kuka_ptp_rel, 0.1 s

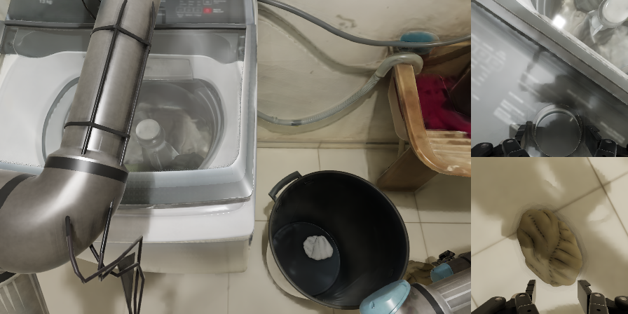R joints 21 -5 102 -186 -90 -130, 295 -699 206, -1 0 -100, -88 47 1, 52. L joints 83 -55 45 -99 -88 -41, 820 334 1025, 33 -1 -95, -53 82 -19, 70. Camera 158 79 1575, 41 0 -91, 2 -100 0

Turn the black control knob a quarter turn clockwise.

L: GRIP(43.8)
